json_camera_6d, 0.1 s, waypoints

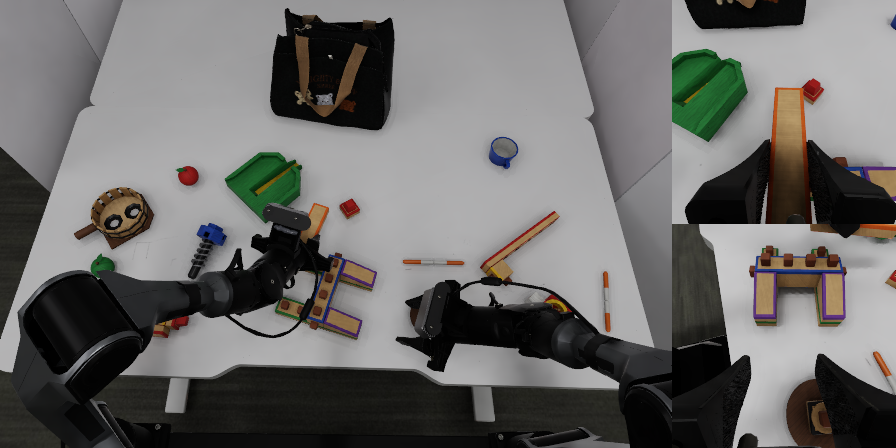R 124 166 782, -67 12 73, 30 -86 42, 59. L -54 26 851, 28 -30 91, 94 29 -20, 31. Camera 848, 0 -45 -90
{"right": {"position": [0.124, 0.166, 0.782], "rotation": [-0.678, -0.502, -0.538, 0.301, -0.856, 0.420], "gripper": 0.059}, "left": {"position": [-0.054, 0.026, 0.851], "rotation": [0.208, -0.909, -0.362, 0.936, 0.292, -0.195], "gripper": 0.031}}

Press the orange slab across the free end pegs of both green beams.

{"right": {"position": [0.124, 0.166, 0.782], "rotation": [-0.679, -0.502, -0.536, 0.306, -0.857, 0.416], "gripper": 0.059}, "left": {"position": [-0.067, 0.052, 0.841], "rotation": [0.188, -0.912, -0.364, 0.951, 0.262, -0.167], "gripper": 0.000}}
